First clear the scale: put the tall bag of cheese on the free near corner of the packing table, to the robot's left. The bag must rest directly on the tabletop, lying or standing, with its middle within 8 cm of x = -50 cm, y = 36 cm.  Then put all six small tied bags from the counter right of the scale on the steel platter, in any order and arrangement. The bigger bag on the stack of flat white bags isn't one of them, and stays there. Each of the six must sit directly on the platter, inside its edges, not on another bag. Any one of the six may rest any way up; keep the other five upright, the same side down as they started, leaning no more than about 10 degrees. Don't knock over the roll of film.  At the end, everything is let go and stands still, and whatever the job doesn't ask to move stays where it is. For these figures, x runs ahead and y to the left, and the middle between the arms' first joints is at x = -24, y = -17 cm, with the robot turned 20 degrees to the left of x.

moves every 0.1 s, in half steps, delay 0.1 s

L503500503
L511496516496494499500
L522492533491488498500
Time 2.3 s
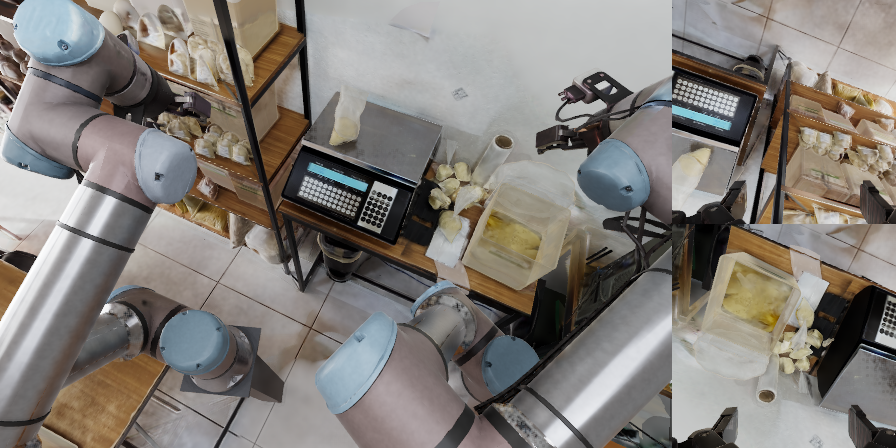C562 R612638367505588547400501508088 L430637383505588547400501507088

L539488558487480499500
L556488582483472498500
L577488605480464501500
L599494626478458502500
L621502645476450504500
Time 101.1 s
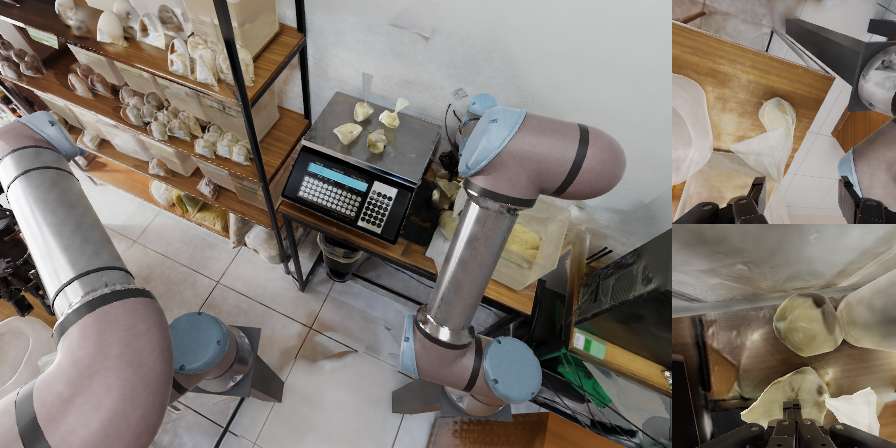C562 R604755433501600496584497446000 L369677296517584449597478496060

hold
hold
hold
hold
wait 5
R502498499500484500540
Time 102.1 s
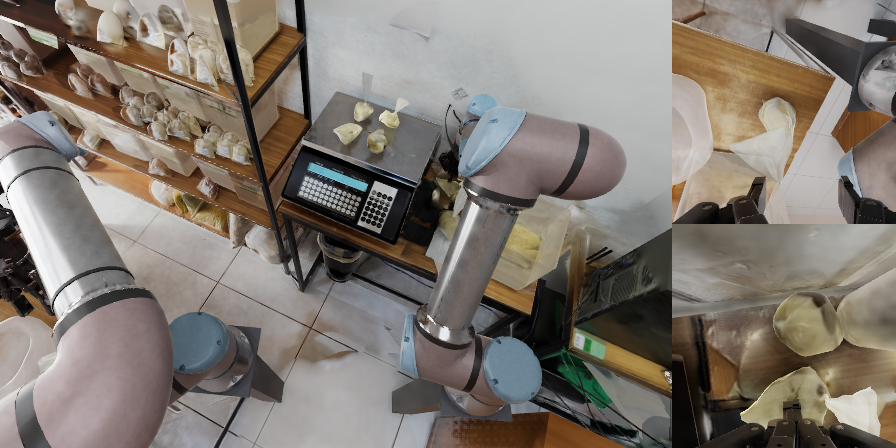C562 R604755433501600497584497446000 L369677296517584449597478496060

R502498499501468502540
R503498497501452502540
R503500497501444504540
R503500495503438503540
R503500495503436503540
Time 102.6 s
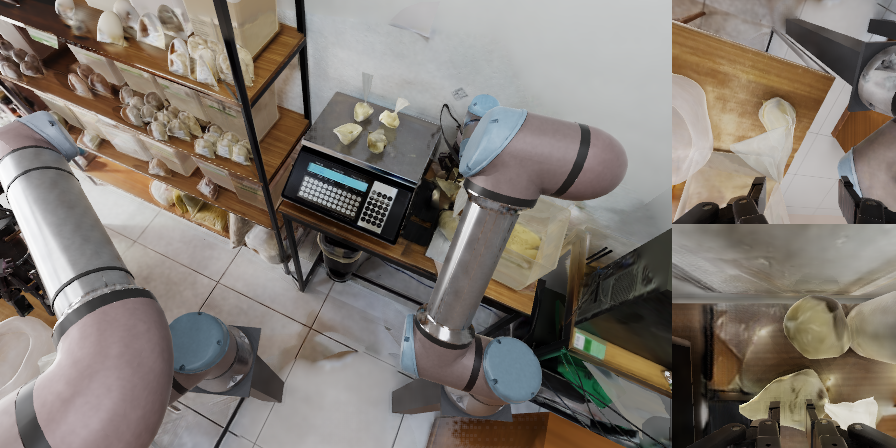C562 R604755433501600497592498460029 L369677296517584449597478496060

R503500495503436503540
R503502495503434503537
R503502495503434503534
R503502495502434501524
R505502495502434501510
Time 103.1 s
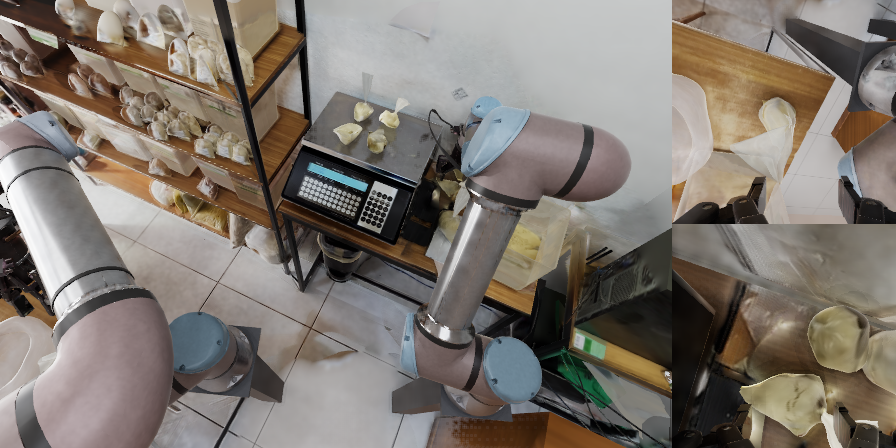C562 R605755432500600499600500493073 L369677296517584449597478496060

R505500495502434501500
R505500495503434503500
R503500495503434503500
R503500495503434503500
R503502495503434503500
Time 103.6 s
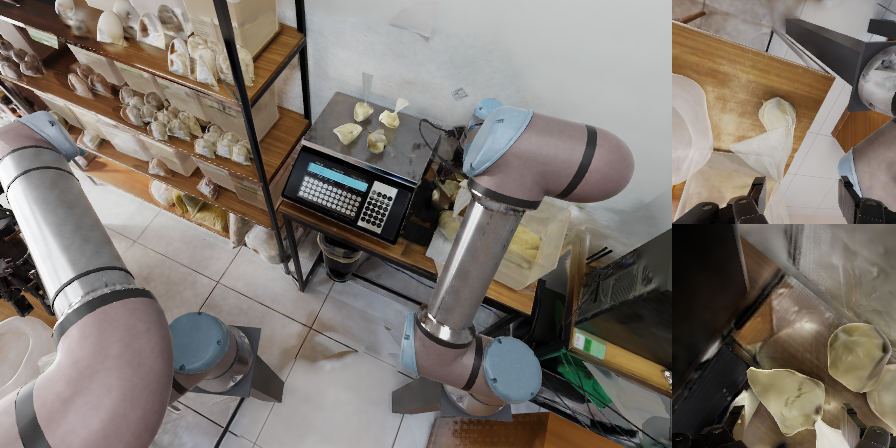C562 R605755432498600500596501527078 L369677296517584449597478496060

R503510497503450503500
R501520498502466501500
R502528499501482502500
R499536498500490500500
R499542498
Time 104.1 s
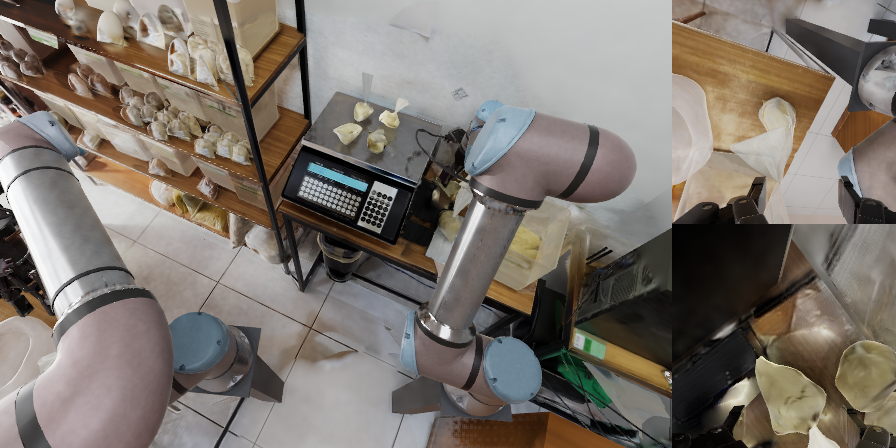C562 R606756431497600501587502549078 L369677296517584449597478496060

R499544498
R499542498
R497542497
R497538497
R497536497
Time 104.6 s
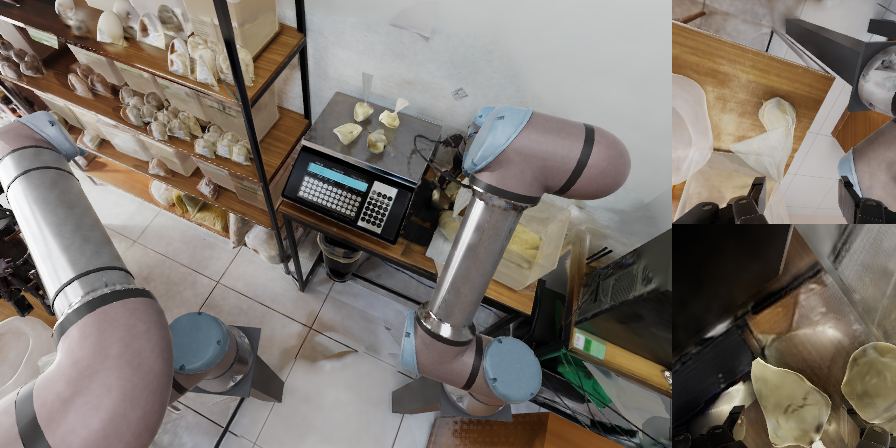C562 R606761431497600501586502550078 L369677296517584449597478496060

R497528497498500501460
R498520499498500501460
R498514499498500501460
R498510499
R498506501500500500460
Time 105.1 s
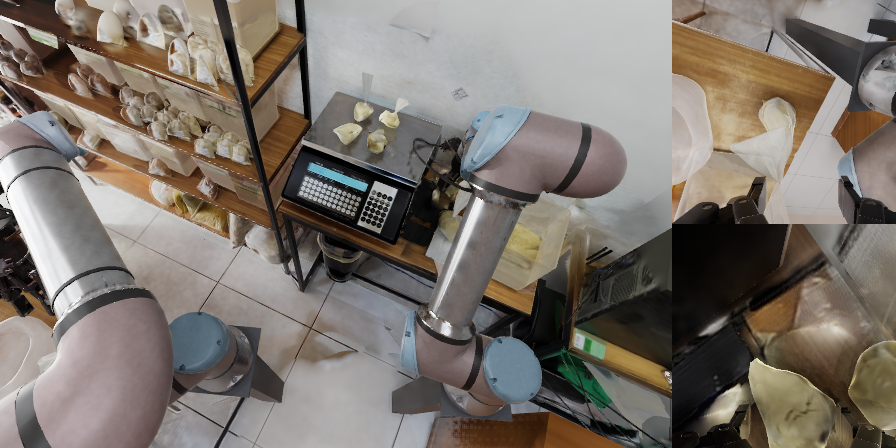C562 R606765431497600501586502550063 L369677296517584449597478496060

R498506501500500500460
R498504501500500500460
R499504498500500500462
R499492498500500500464
R499482498500500500464
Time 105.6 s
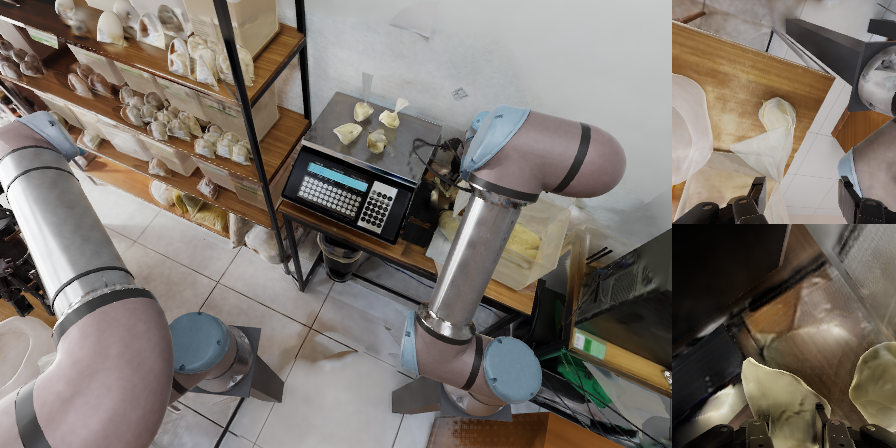C562 R606765431497600501586502550035 L369677296517584449597478496060

R499452498500500500464
R499424498
R500390500
R500366500
R501342502
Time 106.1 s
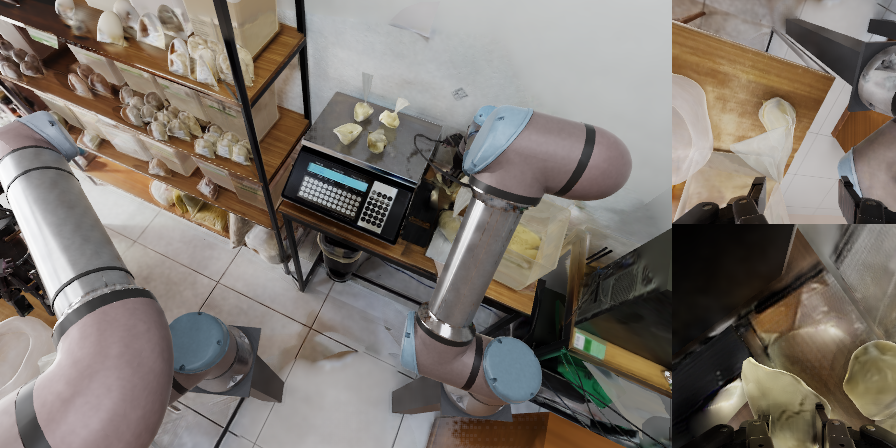C562 R606758431497600501586502550035 L369677296517584449597478496060

R501326502
R500316500
R500356500
R498354501
R477356506
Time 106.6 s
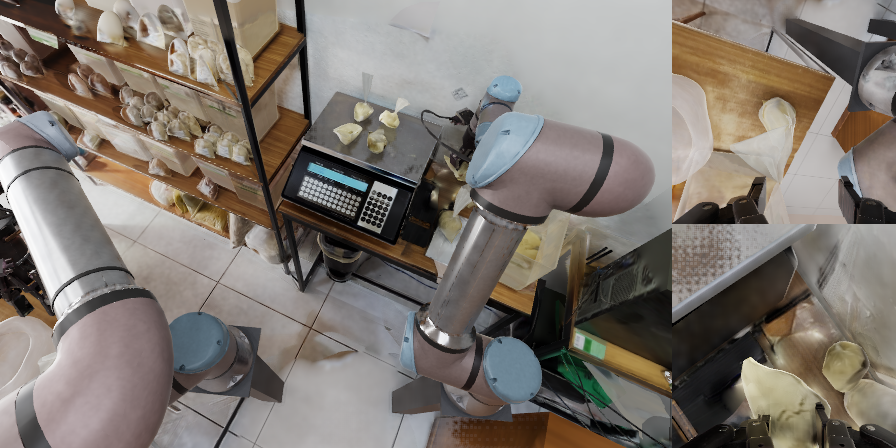C562 R606734431497600501586502550035 L369677296517584449597478496060

R456348512
R423352521
R395362527
R413398522
R436430516
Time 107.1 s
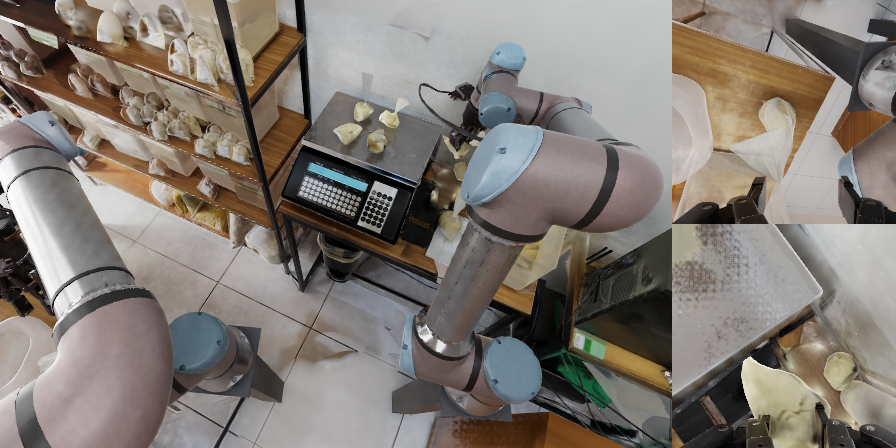C562 R598714434497600501586502550035 L369677296517584449597478496060

R463458508
R482476503
R492486502
R498490501
R500492500
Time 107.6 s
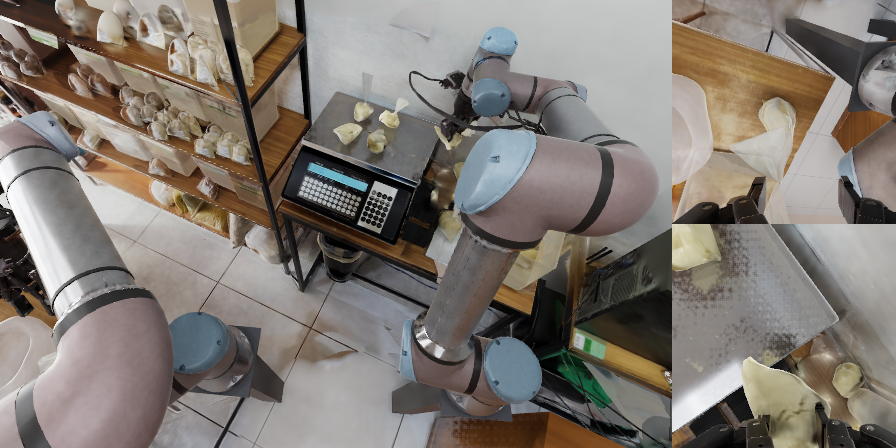C562 R591708435497600501586502550035 L369677296517584449597478496060

R500494500
hold
hold
hold
hold
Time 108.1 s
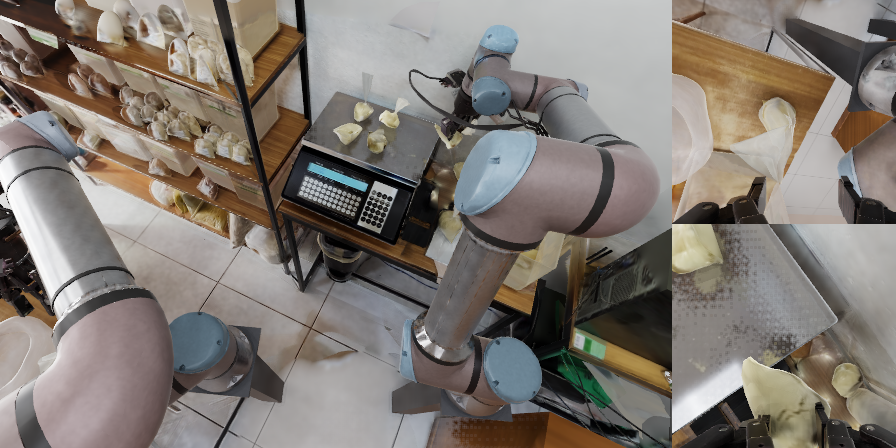C562 R591707435497600501586502550035 L369677296517584449597478496060

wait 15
R498500501500504500490
R497502503500510500490
R495502504500518500490
R491502507500526500490
R488502509498534501490
R485504512498540499490
R481502515498548499490
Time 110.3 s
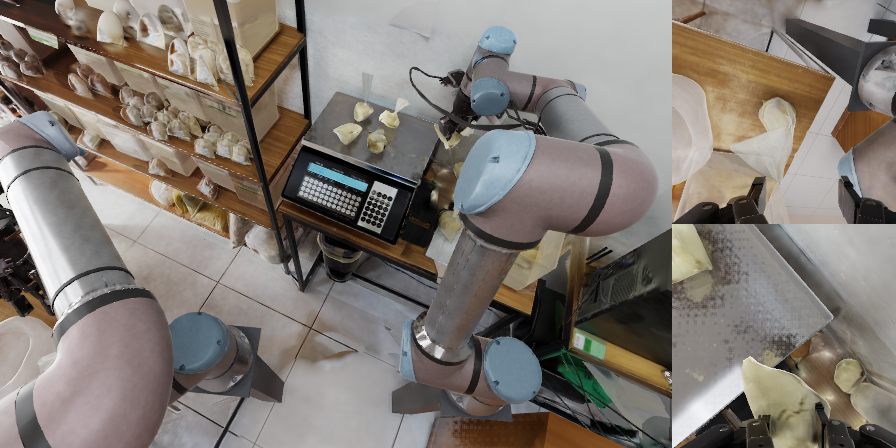C562 R590708436497600501591502541035 L369677296517584449597478496060

R480504516499554498490
R478504517499560498490
R474504518499566498490
R472504520499570498490
R470506521499574498490
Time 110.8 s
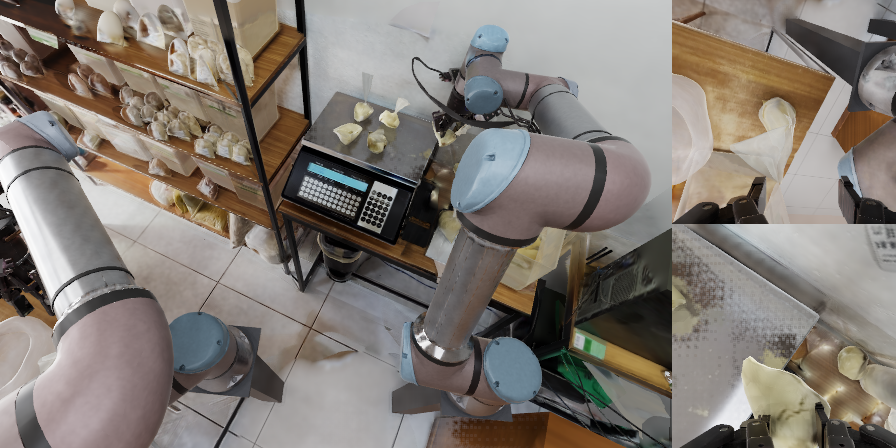C562 R588708438498600500599502513035 L369677296517584449597478496060

R470506521499578498490
R468506521499580498490
R469506523499582498490
R467508524502584499490
R467508522502586499490
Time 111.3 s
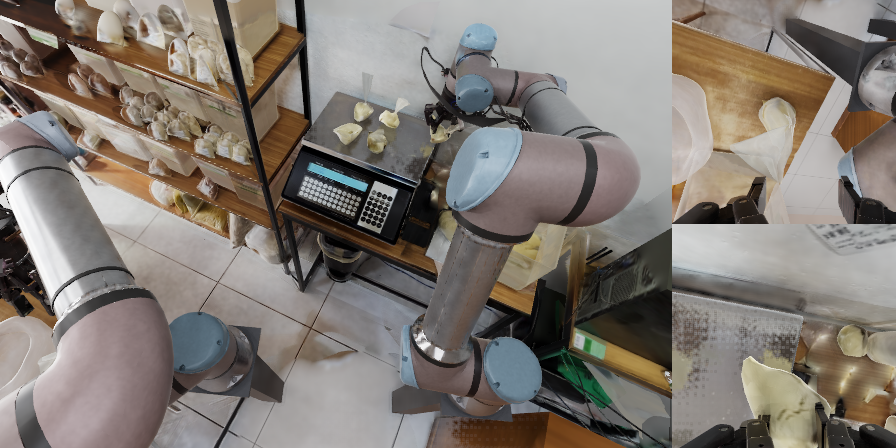C562 R583710440499600500596501472035 L369677296517584449597478496060

R465508522502586499490
R465508522501586498490
R465508522501586498490
R465508522501584498490
R467508522502582499490
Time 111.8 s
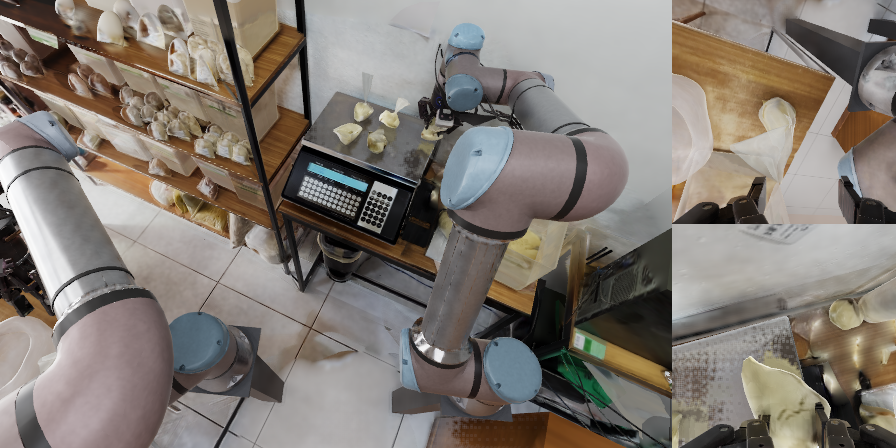C562 R578711443500600501574501433035 L369677296517584449597478496060

R466508520502580499490
R468506519502576499490
R470506519502574499490
R471506516502568499490
R473506516502564499490
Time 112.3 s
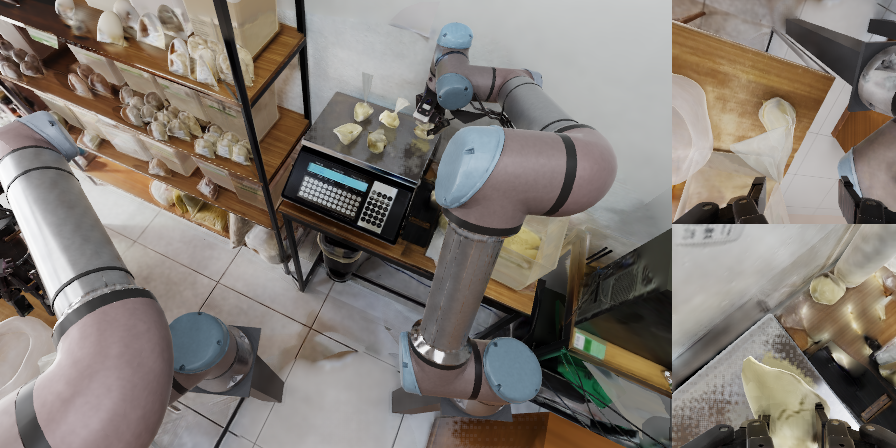C562 R574713446501600501540501409035 L369677296517584449597478496060

R475506513502558499490
R477504513502552499490
R480504512502546499490
R482502509501538498490
R486502508501530498490
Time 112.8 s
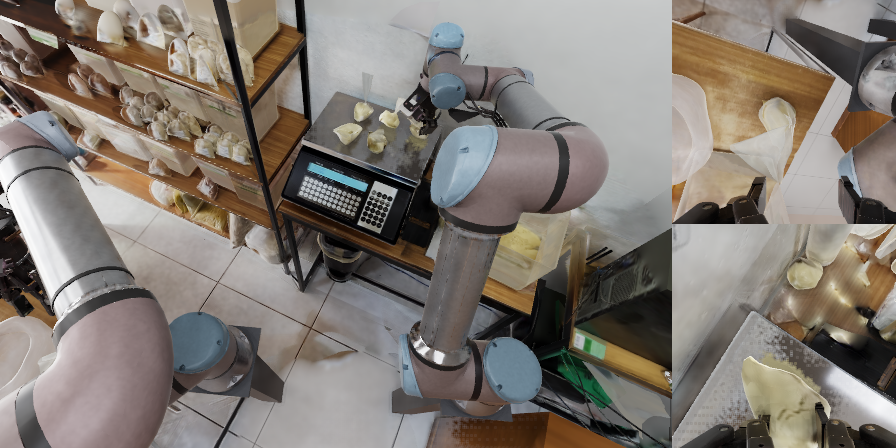C562 R570714448502600502512502401035 L369677296517584449597478496060

R489500507502520499490
R493500504502512499490
R495498504502506499490
R497498503
R497498503
